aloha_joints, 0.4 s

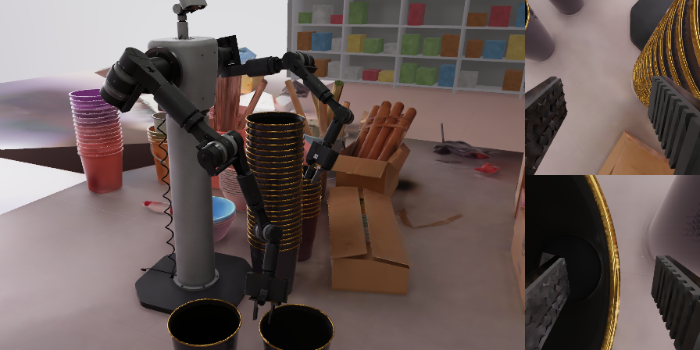R joints -41 88 103 30 110 -35 -36, 505 -460 272, 0 -42 -91, -100 0 -1, 48. L joints -11 104 78 -45 -17 -69 -54, 535 9 609, -32 -33 -89, -71 70 0, 47. Camera 953 -1671 1252, -33 88 -34, 94 35 0
[-0.185, 1.814, 1.369, -0.792, -0.288, -1.206, -0.948, 0.59, -0.712, 1.536, 1.793, 0.521, 1.925, -0.611, -0.621, 0.59]

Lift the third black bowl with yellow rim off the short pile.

[-0.185, 1.814, 1.369, -0.792, -0.288, -1.206, -0.948, 0.60, -0.622, 1.537, 1.733, 0.660, 1.920, -0.576, -0.550, 0.60]
